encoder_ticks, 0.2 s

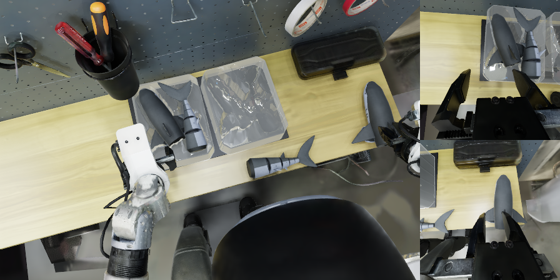R joints -2 -41 -21 24 22 22 33, 212 -367 103, 67 1 -74, 0 -100 -1, 28. L joints -19 20 -11 -12 -47 53 38, 280 140 115, 60 4 -80, 4 -100 -1, 74. Camera 126 47 839, 21 -5 -98, -24 -97 0
2022,1580,1811,2317,2296,2293,2427,28,1831,2280,1923,1917,1514,2651,2481,74

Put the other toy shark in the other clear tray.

2055,1531,1777,2303,2318,2362,2447,28,1930,2399,1986,1878,1521,2565,2354,75
